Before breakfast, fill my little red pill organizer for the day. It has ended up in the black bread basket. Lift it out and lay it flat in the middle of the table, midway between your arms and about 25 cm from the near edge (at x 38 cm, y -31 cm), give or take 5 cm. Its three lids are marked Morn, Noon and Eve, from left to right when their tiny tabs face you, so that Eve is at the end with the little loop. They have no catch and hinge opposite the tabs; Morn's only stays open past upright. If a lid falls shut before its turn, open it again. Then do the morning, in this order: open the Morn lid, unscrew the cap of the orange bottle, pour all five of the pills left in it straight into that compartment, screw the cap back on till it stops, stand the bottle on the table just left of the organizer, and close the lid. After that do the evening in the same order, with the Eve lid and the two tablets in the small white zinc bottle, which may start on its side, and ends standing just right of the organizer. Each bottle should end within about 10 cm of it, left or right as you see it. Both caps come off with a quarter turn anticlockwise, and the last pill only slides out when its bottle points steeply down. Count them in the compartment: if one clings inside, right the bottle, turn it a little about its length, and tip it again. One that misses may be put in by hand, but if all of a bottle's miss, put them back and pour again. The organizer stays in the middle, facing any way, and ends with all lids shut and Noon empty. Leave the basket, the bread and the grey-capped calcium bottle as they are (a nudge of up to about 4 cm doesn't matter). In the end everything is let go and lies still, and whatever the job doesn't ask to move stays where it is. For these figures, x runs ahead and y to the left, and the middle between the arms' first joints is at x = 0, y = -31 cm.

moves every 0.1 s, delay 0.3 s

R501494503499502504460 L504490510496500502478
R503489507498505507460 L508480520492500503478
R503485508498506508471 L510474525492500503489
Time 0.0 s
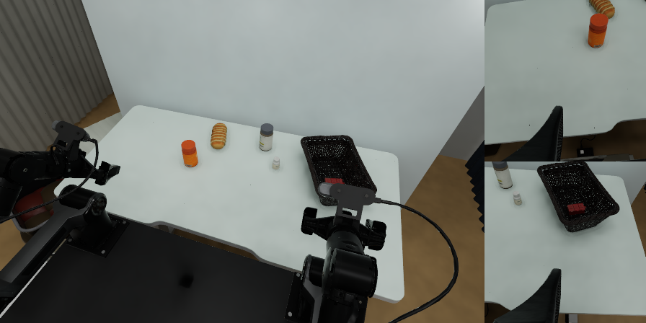C545 R553634341528561574595494470100 L410636386526566571591507460100

R504483510499506508490 L513474532493500503500
R504483512499506508500 L516478536492500503500
R505482513499506509500 L518480540491501503500
R504485511500505506500 L515484531494501501500
R505483515500506508500 L516489531495500500500
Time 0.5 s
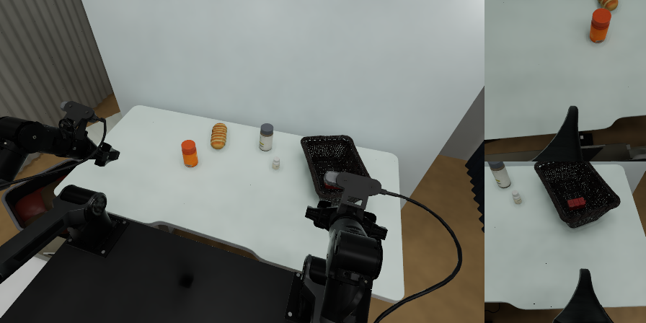C545 R554630343526568569593502464056 L413629395522576561591507460078

R508482520498508509500 L516492535494498502500
R512479529497512513500 L519495540493499502500
R515478536497514514500 L521497541494500502500
R513483529498511510500 L515498530496500501500
R514487531498511510500 L515501528497500500500
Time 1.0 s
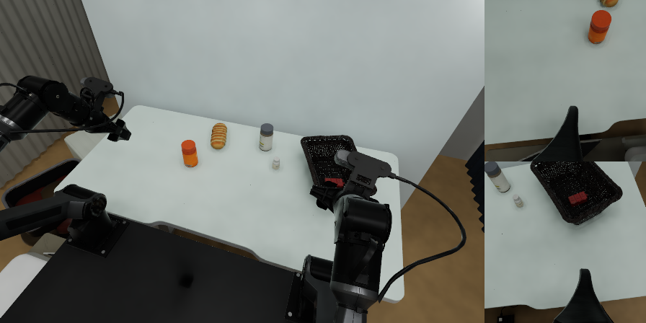C545 R555625349522575562588513454056 L418626408520584551591504458078

R514489535497512511500 L517503529496500501500
R513491531498511509500 L515503526497500500500
R514494534498511509500 L517505526497500500500
R516497537497511508500 L517508527496500501500
R516498534497511506500 L517506524497500500500
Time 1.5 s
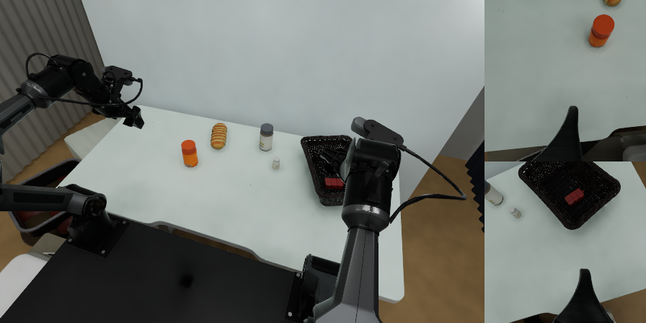C545 R560621362519583553575522438056 L424628420517589543590504457078

R517502535497511506500 L517508524497500500500
R518505537496512506500 L518510525497500501500
R517506537496511505500 L517511525497500501500
R517509537496511505500 L517512524497500501500
R517513538496511504500 L517513524497500501500
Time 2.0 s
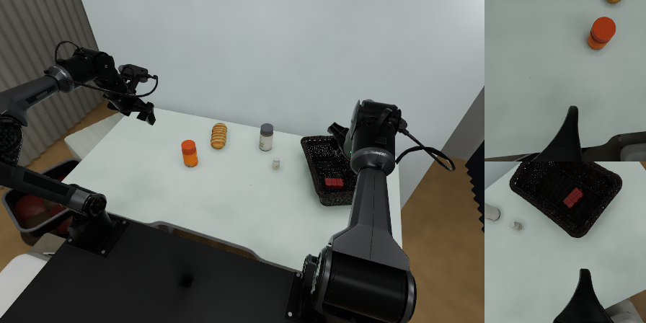C545 R565622375516589543562525425056 L429632428515592536590502456078

R518514538497512504500 L517514523497501501500
R517518538496512504500 L517516523497501501500
R517521537496512504500 L517517522497500501500
R516523536496511503500 L517518521497500501500
R515525535496511503500 L517518520497500500500
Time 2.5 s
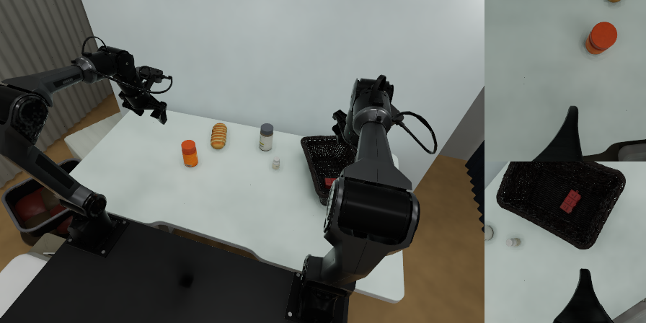C545 R570630390514594532545522414056 L434639437513595530590501456078

R514527533496511502500 L516519520498500500500
R514528532496510502500 L516520519498500501500
R513530531496510502500 L516521518498500501500
R512532529496510501500 L516522518497500501500
R511533528496510501500 L515522517497500501500
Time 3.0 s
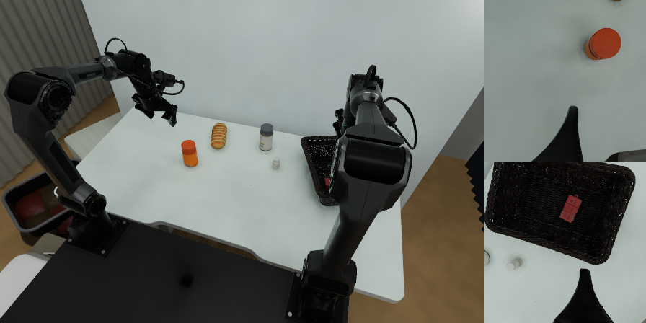C545 R574642403513597521529517406056 L439648444511596524589501455078

R511534526497510501500 L515523516497500501500
R510535524497510501500 L515523515
R510536523497509501500 L515524515498500501500
R509538521496509500500 L515524514498500501500
R508539519496509500500 L514525513497500501500
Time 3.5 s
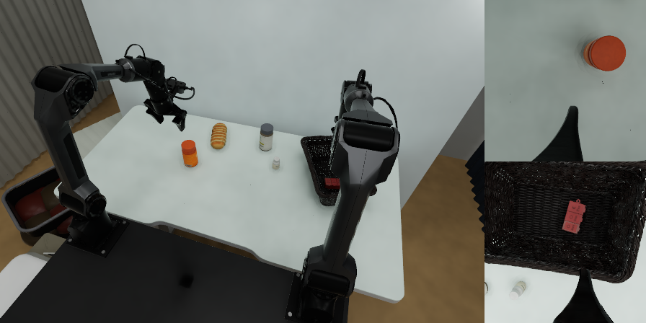C545 R578657413511599512514510402056 L443658449509598518589500455078

R507536517496508500500 L513524512
R506525513498506499500 L510517509
R505520510499504499500 L509514508499500500500
R504518509499504499500 L509512507
R504518508499503499500 L508512506
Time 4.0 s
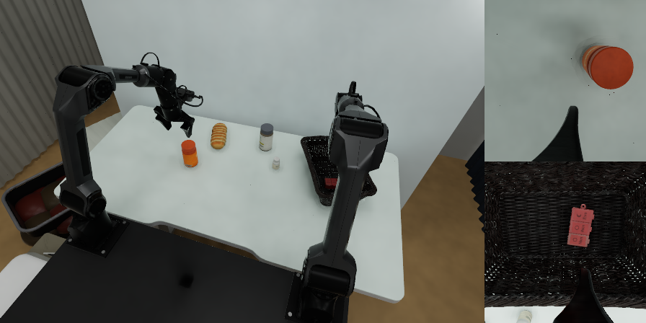C545 R579673419510599503502503400056 L447668453507599513589500455078

R504516507499503498500 L507511505500500500500
R504513506499502498500 L507509505
R503509506 L507507505500500500500
R503508506500501499500 L507506505
R503507506500501499500 L506505505
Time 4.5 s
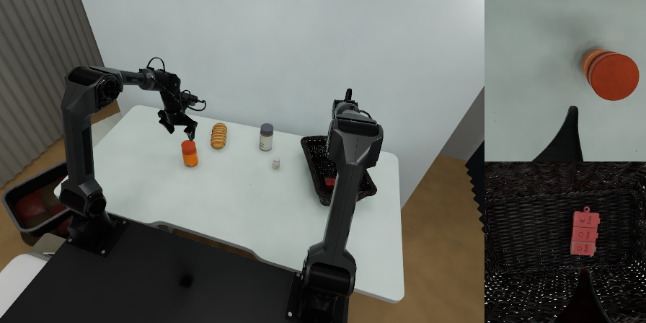C545 R580681421510599500496500400056 L448673454506599512589500454078

R503508506500502499500 L506505504
R503508505 L506505504500500500500
R503505504 L506504504
R503502503 L505502504
R502500503 L504501503
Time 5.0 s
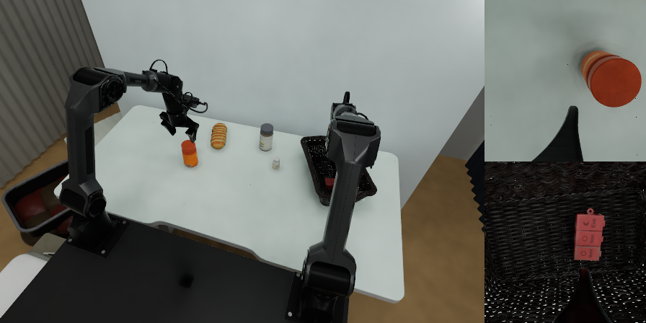C545 R580684422510600499493499400056 L449675455506599511589500454078

R502499504 L503501502
R502499503 L503501502
R502499503 L503501501
R502500502 L503501501
R501500502 L502500501
hold
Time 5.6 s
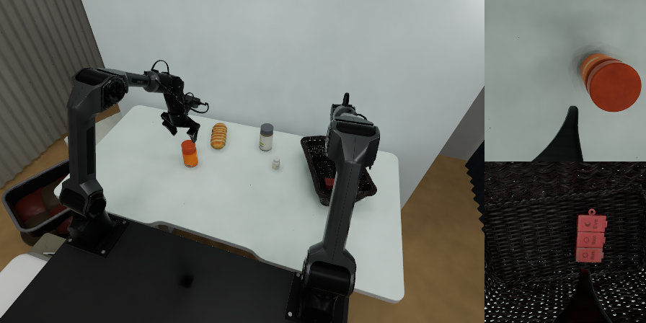C545 R580685422510599499493500400056 L450676456506599511589500454078

hold
hold
hold
hold
R503514503499501500500 L500511501
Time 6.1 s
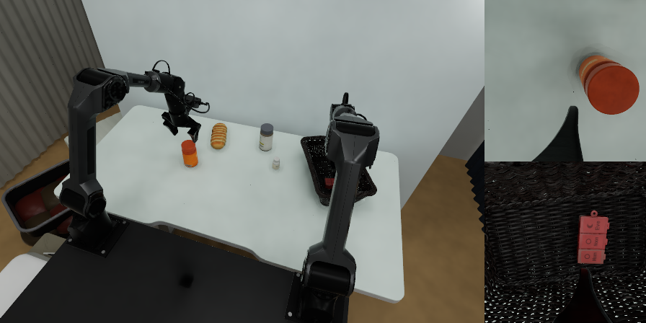C545 R581685423511599499494500400056 L450676456506599511589500454078

R506528507499502500500 L500521502
R505527506 L500521502
R505527504500502500500 L499521500
R506524505 L498519499
R506522506501502500500 L498517499
R505515503 L497513498
R505512501 L497511498
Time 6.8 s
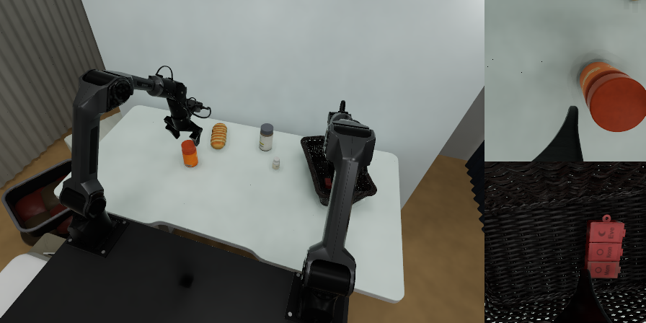C545 R582696425511599498492499400056 L451682457506599512589500454078

R505511500 L497510498
R506511500 L497511498
R506509499 L496509498
R506508499 L496509497
R505507499 L496509497
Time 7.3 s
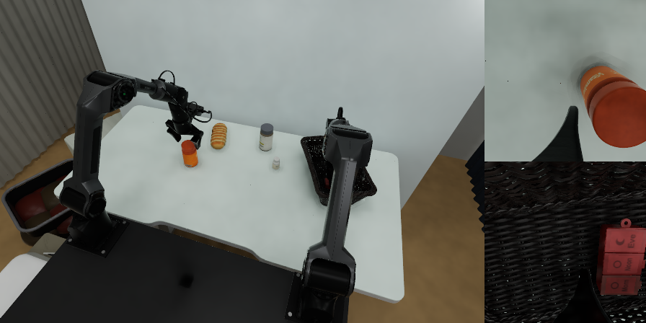C545 R582702426511599498491499400056 L452686458507599512589500454078

R505508499 L496509497
R505508498 L496509498
R505506498 L496508498
R505503498 L496506497
R504501498 L496504498
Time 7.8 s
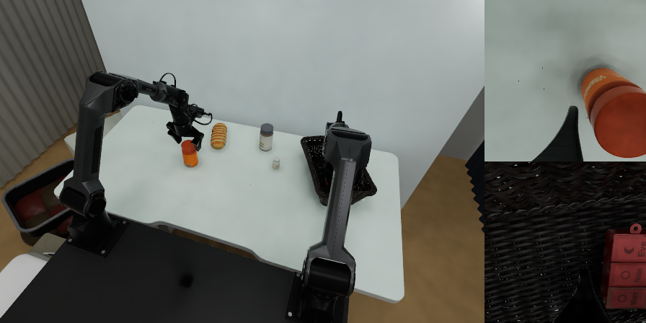C545 R582706427511599498491499400056 L452688458507599512589500454078

R504501498 L496503498
R504500498 L496503497
R504500498 L496503497
R503500499 L496503498
R502500499 L497501499
hold
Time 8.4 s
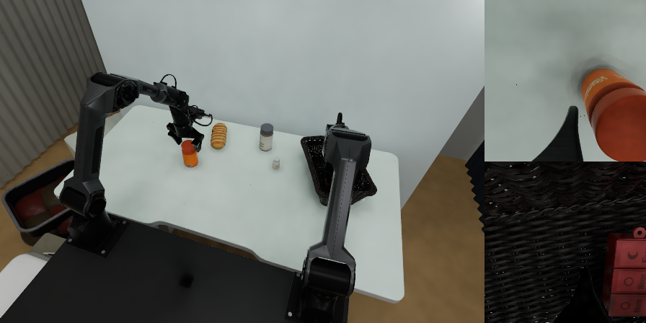C545 R583706426511599498491499400056 L452689458506599512589500454078

hold
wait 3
R500500500500500500494 L500500500500500500494
R500500500500500500494 L500500500500500500494
R500500500500500500489 L500500500500500500489
R500500500500500500489 L500500500500500500489
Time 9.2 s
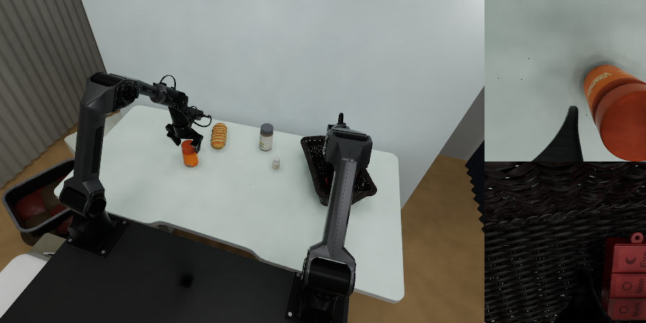C545 R584706426511599498490499400053 L451690457506599511589500454076

R500500500500500500489 L500500500500500500489
R500500500500500500489 L500500500500500500489
R500500500500500500489 L500500500500500500489
R500500500500500500489 L500500500500500500489
R500500500500500500494 L500500500500500500489
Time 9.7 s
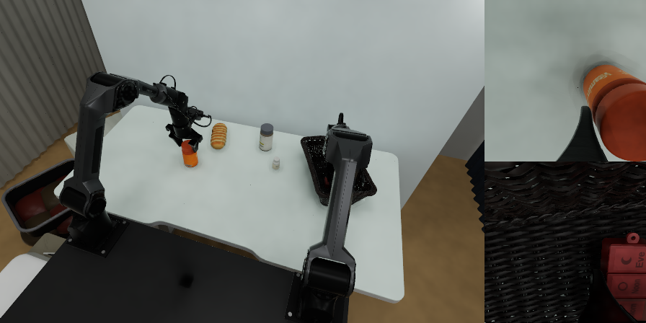C545 R584706426511599498490499400036 L451690457506599511589500454056

R500500500500500500494 L500500500500500500494
R500500500500500500494 L500500500500500500494
R498485500500500500505 L500489500500500500494
R496470499 L500477500499500499505
R496451500 L501466497497500495500
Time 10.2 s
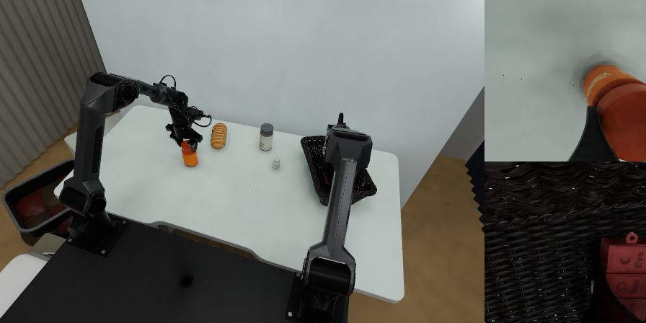C545 R584706426511599498490499400036 L451690457506599511589500454053

R495438499 L503458496496501491500
R487441499 L507462496496502488500
R479448500 L508468497496502487500
R474456500 L509474497496503487500
R463469501 L510476497497503487500
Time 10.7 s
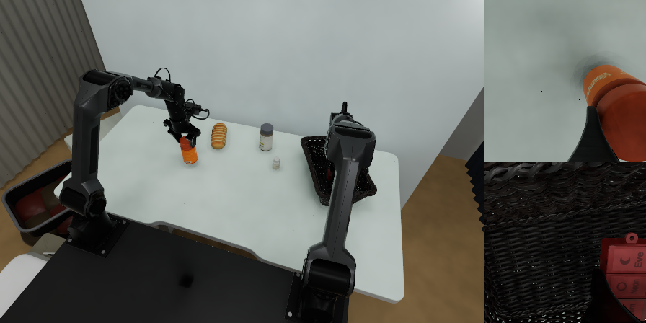C545 R584690426512599499489500401036 L451681456512599507589492454053

R455480501500498502500 L510477498498503487500
R450487501 L511476499499503487500
R462493498 L508481499499502490500
R462496497499499502500 L508482499499502490500
R459497497500499502500 L508482498499502489500
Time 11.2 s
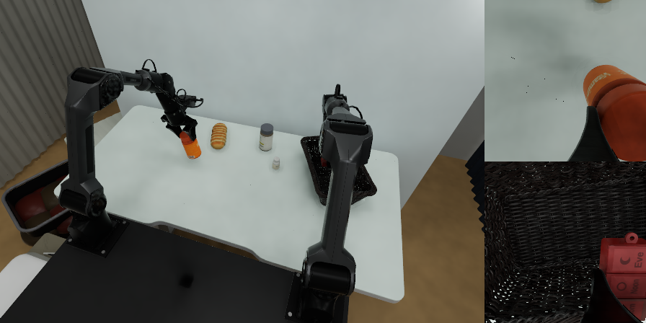C545 R572678428513599500492501400036 L453674455529596503585476453053

R453497497500499502500 L509481498500503487500
R462496498 L508484497500502490500
R463501499500498501500 L507485496499502490500
R461506500 L506485495499502489500
R456509500499498502500 L508483494499503487500
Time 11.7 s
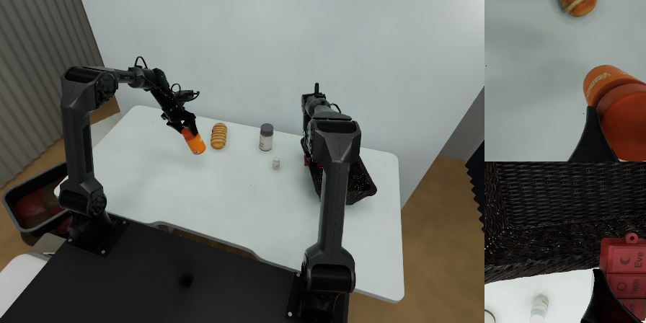C545 R557678427512599500494500400036 L455670456541591503581465452053

R466508499 L507486495499503490500
R467513499 L507485495500502490500
R464517499498499501500 L507485495500502489500
R459521500498499501500 L508483494500502487500
R466516500 L508485495500502490500
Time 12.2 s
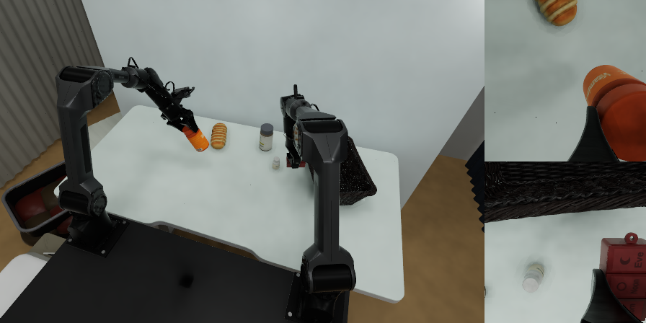C545 R544680427512599499497500400036 L456667455552586502575456452053

R466515501499498501500 L508484495501502490500
R464516502 L508483495501502488500
R460518502500498500500 L508482494501502487500
R468514501 L508484495501502489500
R467514501 L508484495501501489500
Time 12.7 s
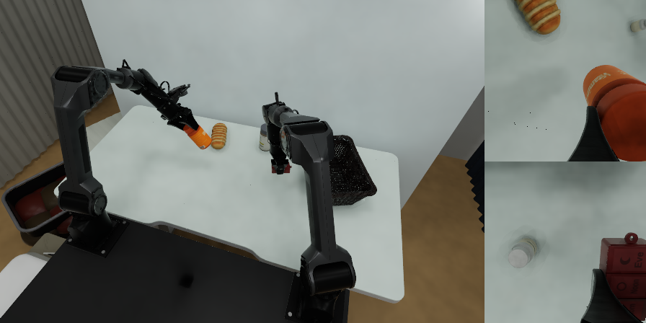C545 R532688426512599498498498400036 L458664455562578503569447451053

R464515502 L508483495502501488500
R461518502501499501500 L508481495502501486500
R469514500 L507483496502501489500
R470516500 L508482496503501489500
R471517501 L508481495503501488500
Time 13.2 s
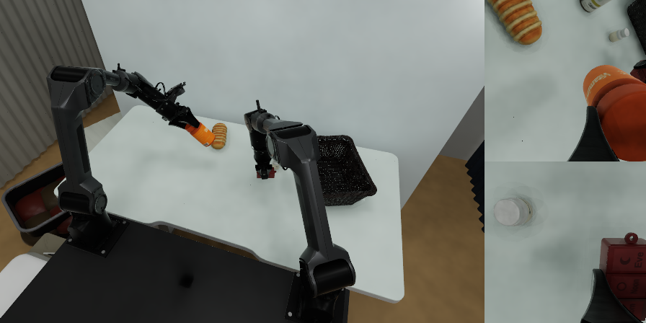C545 R518695427512599498499498400036 L460661454572569505562439450053

R472518501501499500500 L508481495503501488500
R476515500 L508482495503501489500
R482514500 L508481496503500488500
R489513500 L508481496504500488500
R493513500 L508481496504500488500
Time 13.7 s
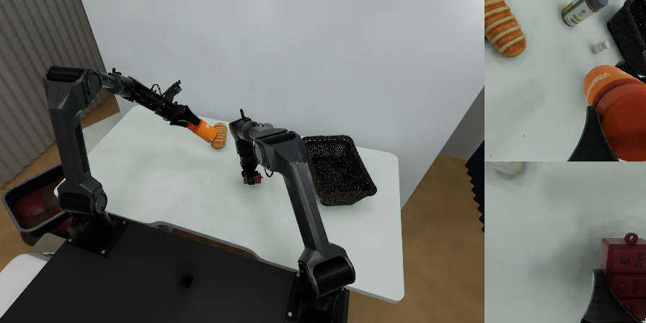C545 R508702426512599499500499400036 L461658453579561508555434449053

R495511500 L507481496504500489500
R495507500 L506483496503501492500
R496505500 L507483496504501491500
R497505500 L507481496505500490500
R496505500 L508480496505499489500
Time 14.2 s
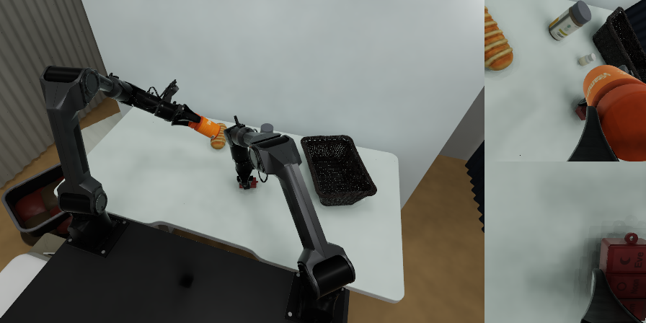C545 R506707426512599499500499400036 L462655452585552512550431447053

R497506499 L508479496505499488500
R497504499 L506482497504500491500
R497502499 L505485498503501493500
R497502499 L504487498502501495500
R497502499 L504487498502502496500
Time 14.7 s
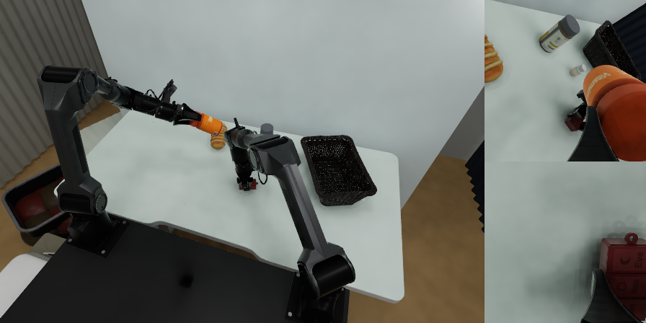C545 R506709427512599499500499400036 L464652452588544517545429446053

R497502498 L504488497502502496500
R497501498 L504488497502502496500
R497501498 L503490498502501497500
R498502498 L502494499
R498501498 L501497500
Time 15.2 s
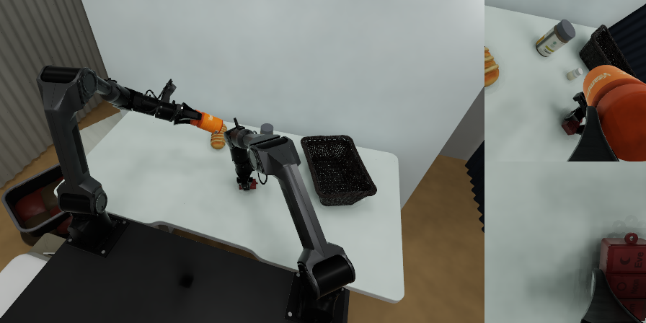C545 R505709427512599500501500400036 L464651452589541517543429444053

R499501498
hold
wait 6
R501501499500500501540
R501501499500500501540
R500500500500500500531
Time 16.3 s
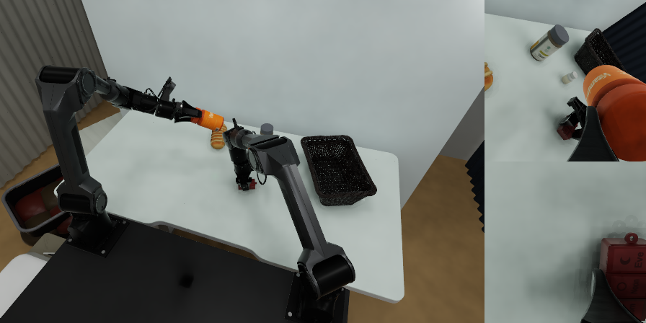C545 R505709427512599500501500400036 L465649452590540517542429443053

R499498502501500501511
R500497502
R500497502
R500498502
R499498501
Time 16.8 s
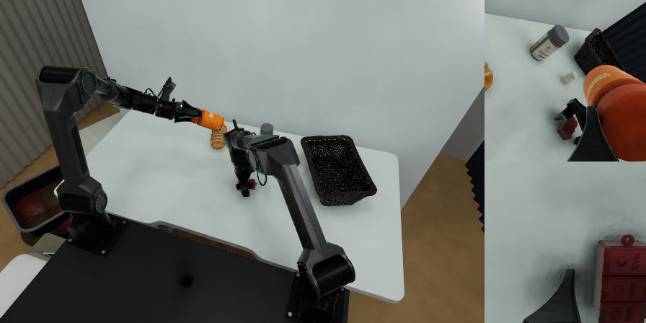C545 R505710426512599500501499400079 L465649452590540517542429443053

R499487501500497500500
R500477500500495500500
R499469496499491499500
R498465490498489499500
R494470481497486499500
R490477475497484499500
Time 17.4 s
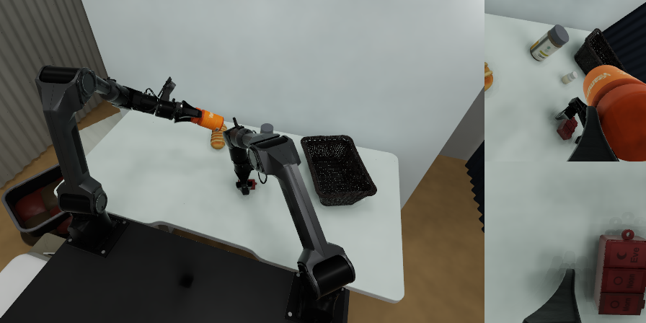C545 R504705426511599501506500400079 L465649452590540517542429443053

R492486480498488499500
R495493490500471500500
R497497499503452501500
R499497503505437499500
R498497505507432498500
